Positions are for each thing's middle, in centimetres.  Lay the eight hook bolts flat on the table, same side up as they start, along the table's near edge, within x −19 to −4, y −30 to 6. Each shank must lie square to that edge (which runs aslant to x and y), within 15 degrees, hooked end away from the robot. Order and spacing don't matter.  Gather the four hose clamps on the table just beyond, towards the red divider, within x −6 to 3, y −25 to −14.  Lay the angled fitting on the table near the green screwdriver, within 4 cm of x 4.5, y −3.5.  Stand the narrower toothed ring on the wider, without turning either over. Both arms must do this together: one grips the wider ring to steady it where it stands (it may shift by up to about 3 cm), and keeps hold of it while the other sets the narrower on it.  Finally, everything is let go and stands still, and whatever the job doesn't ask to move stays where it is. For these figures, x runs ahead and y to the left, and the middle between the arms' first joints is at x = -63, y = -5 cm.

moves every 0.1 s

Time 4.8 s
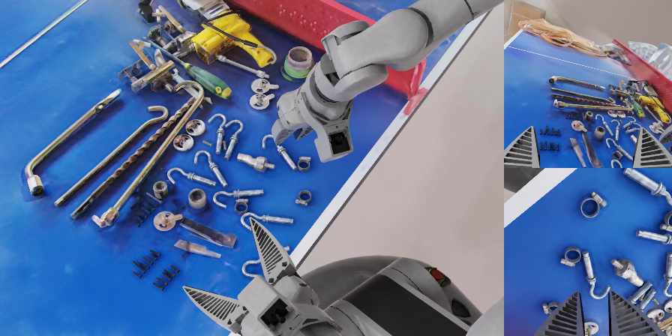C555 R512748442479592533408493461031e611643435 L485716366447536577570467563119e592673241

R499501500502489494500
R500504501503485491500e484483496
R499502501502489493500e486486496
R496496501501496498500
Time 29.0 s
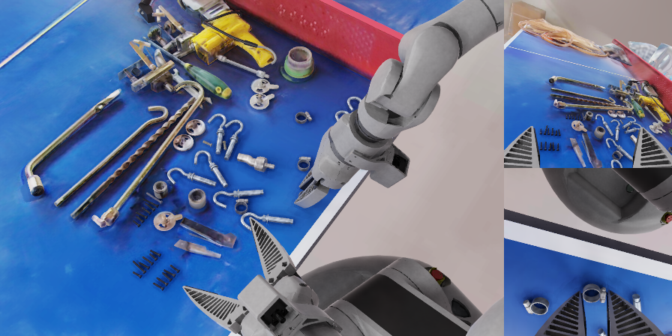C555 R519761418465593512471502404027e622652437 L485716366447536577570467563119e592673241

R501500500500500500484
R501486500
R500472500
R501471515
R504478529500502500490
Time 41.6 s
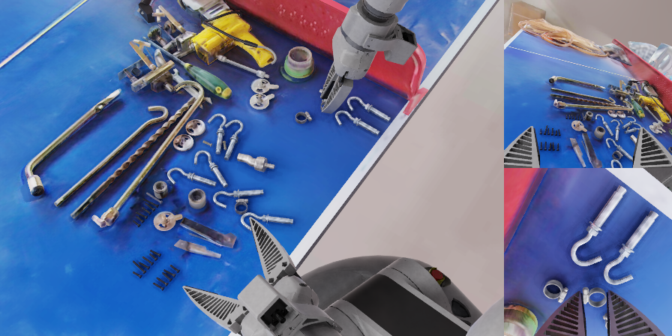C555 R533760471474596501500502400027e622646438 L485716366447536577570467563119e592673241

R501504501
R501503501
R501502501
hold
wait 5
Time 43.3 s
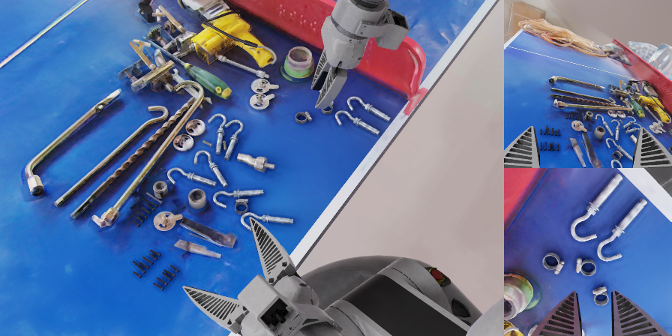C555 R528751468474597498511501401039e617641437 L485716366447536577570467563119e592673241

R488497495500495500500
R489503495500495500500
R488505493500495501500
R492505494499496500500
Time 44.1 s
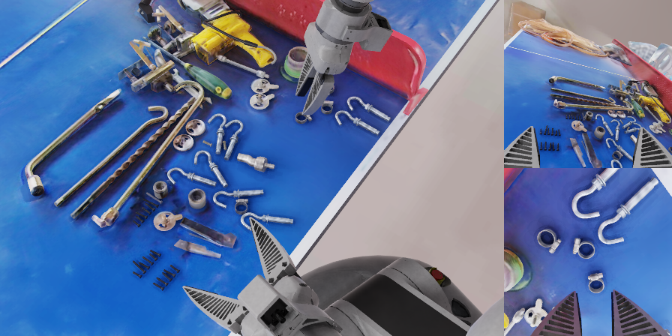C555 R522753466474597496522502402039e612642436 L485716366447536577570467563119e592673241

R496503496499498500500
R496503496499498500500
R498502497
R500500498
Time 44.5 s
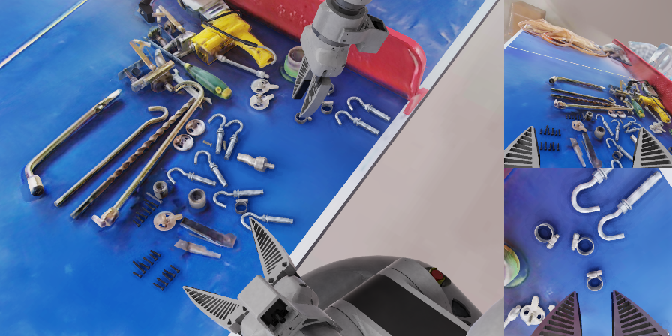C555 R520754465474596495524502403039e611643435 L485716366447536577570467563119e592673241

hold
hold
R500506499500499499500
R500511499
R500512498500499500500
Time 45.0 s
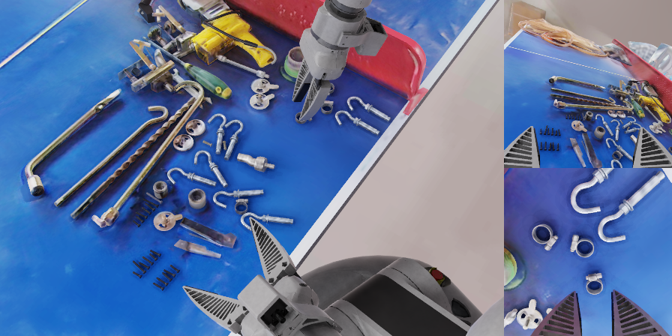C555 R520756465475597495525502403039e610644435 L485716366447536577570467563119e592673241

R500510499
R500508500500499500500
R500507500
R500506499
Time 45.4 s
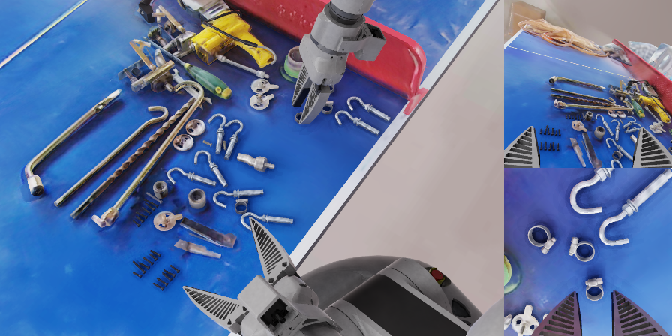C555 R520759465475597495526502403039e609646435 L485716366447536577570467563119e592673241

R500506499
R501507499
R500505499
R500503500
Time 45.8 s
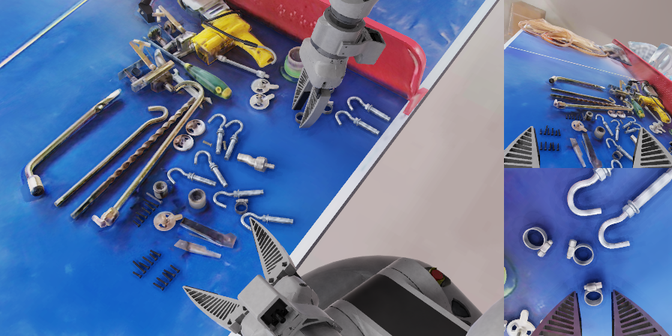C555 R521761464475597495526501403039e609648434 L485716366447536577570467563119e592673241

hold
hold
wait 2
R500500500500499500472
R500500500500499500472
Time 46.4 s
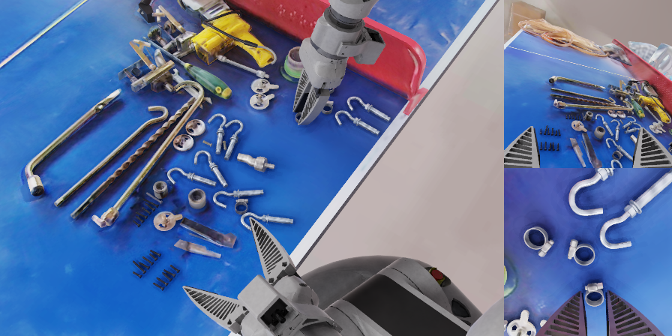C555 R521761465475597495526502404023e609648434 L485716366447536577570467563119e592673241

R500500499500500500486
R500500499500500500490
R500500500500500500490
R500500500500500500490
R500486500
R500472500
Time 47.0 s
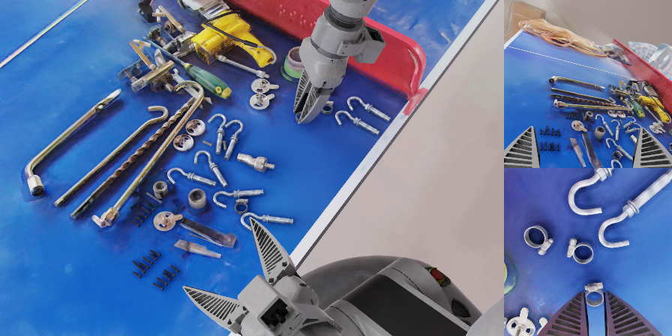C555 R521759464475597495527502404021e610647435 L485716366447536577570467563119e592673241

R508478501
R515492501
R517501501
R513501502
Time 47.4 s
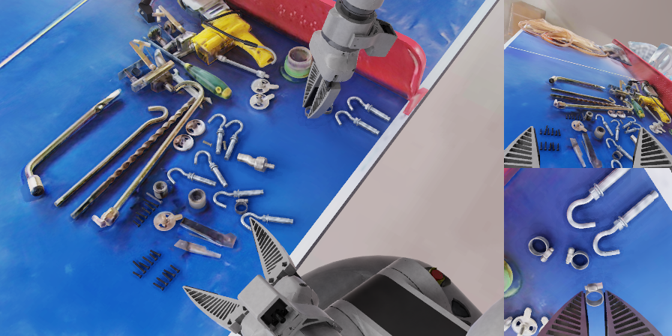C555 R526756464475597495527502404021e615643437 L485716366447536577570467563119e592673241

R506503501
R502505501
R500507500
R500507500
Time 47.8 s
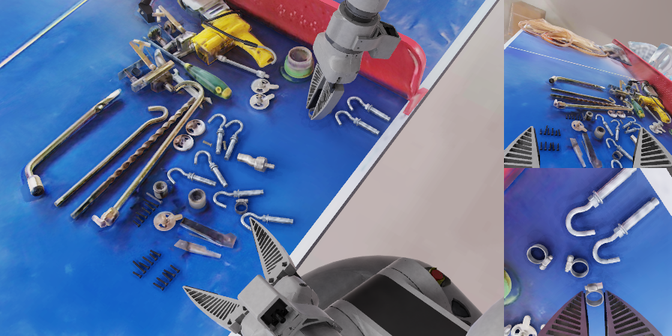C555 R527758464475597495526502404021e616643437 L485716366447536577570467563119e592673241

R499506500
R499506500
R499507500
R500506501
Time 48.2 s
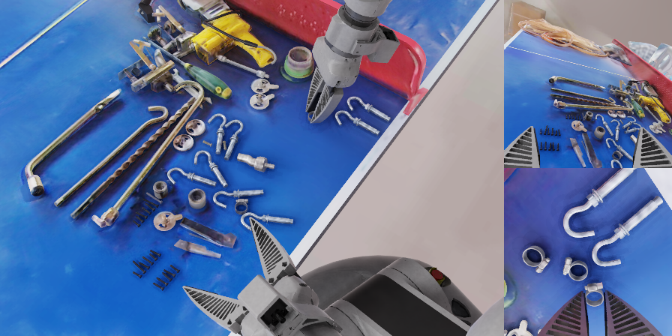C555 R527760464475597495526501403021e616645437 L485716366447536577570467563119e592673241

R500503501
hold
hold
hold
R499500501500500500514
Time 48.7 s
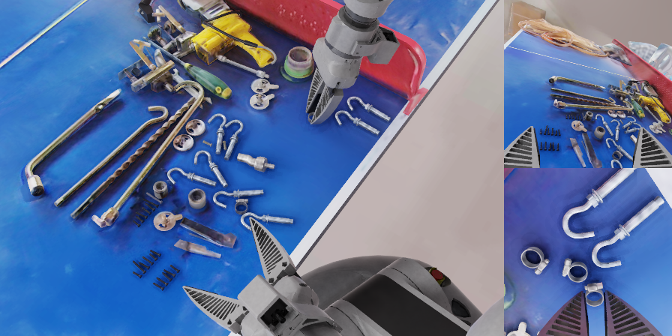C555 R527761464475597495526501403022e616645437 L485716366447536577570467563119e592673241

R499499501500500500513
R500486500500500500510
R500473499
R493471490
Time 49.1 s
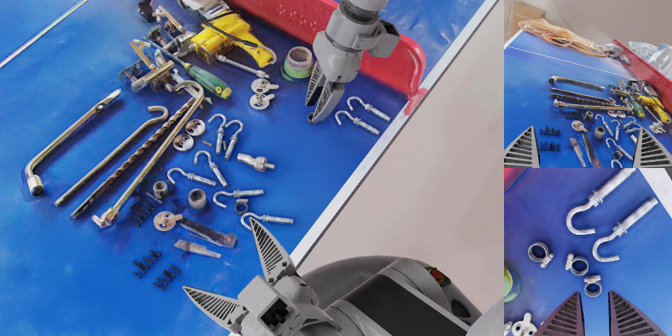C555 R526755464475597495527502404032e616642437 L485716366447536577570467563119e592673241

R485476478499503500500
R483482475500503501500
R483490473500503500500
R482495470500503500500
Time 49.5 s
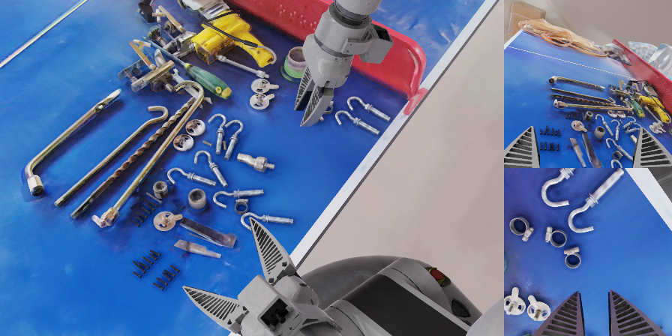C555 R519750454474596496523502403032e613639437 L485716366447536577570467563119e592673241

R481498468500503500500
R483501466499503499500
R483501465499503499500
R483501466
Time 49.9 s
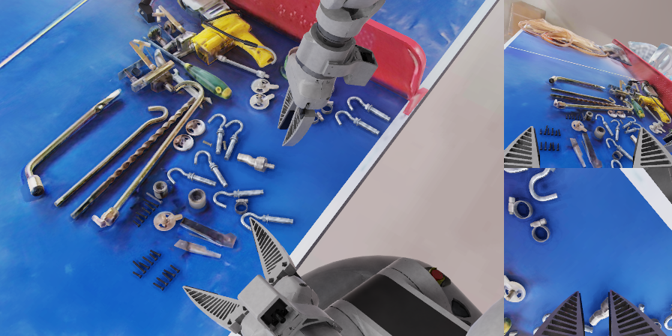C555 R511749442474596497518502402032e607641434 L485716366447536577570467563119e592673241

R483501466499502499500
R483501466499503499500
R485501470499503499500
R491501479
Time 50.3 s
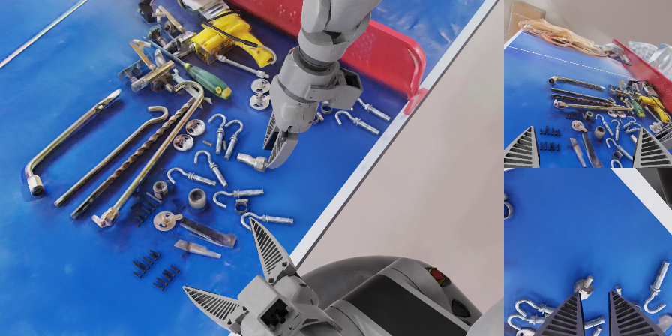C555 R505750431474596498515502401032e600644431 L485716366447536577570467563119e592673241

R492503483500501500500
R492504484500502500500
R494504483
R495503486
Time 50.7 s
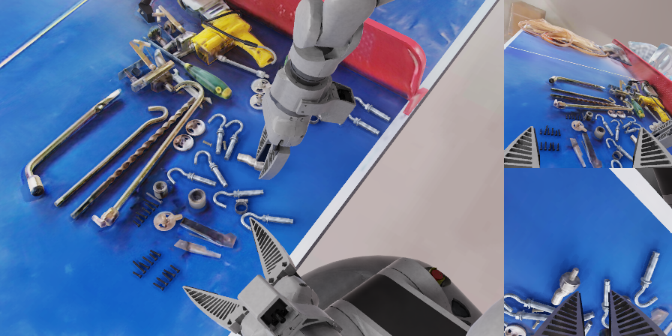C555 R501751426473596499513503401032e597646429 L485716366447536577570467563119e592673241

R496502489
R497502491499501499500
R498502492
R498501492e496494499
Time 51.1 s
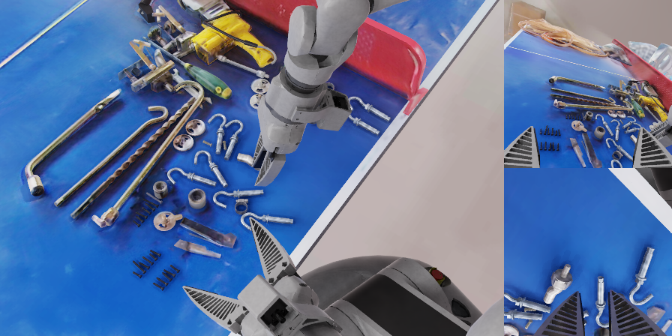C555 R500752423474597499513502401032e595647428 L485716366447536577570467563119e592673241

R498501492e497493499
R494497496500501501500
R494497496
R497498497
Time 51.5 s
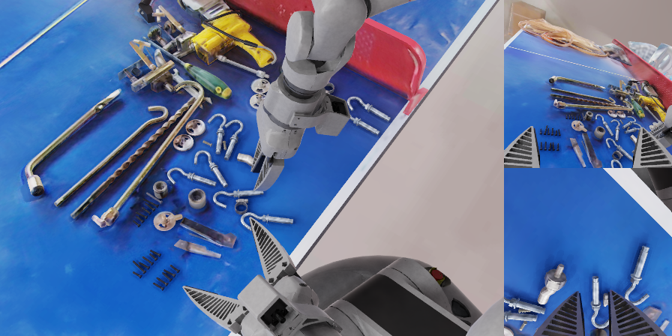C555 R499753422474597499512502401032e594645427 L485716366447536577570467563119e592673241

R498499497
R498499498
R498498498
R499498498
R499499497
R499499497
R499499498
